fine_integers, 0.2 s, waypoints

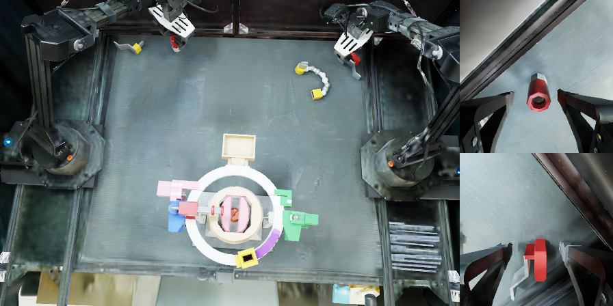R 357 -353 26, 6 -2 -100, 73 -69 6, 53. L 372 193 41, -1 0 -100, -64 -77 0, 52. Camera -254 -10 1008, 27 1 -96, 4 -100 0
35731,-35316,2636,28482,12287,763,5295,37233,19295,4135,29545,-10678,-117,5219

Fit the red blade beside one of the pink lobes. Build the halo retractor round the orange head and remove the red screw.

35741,-35342,2632,28538,12190,798,5356,37197,19035,4072,29537,-10712,-199,5252
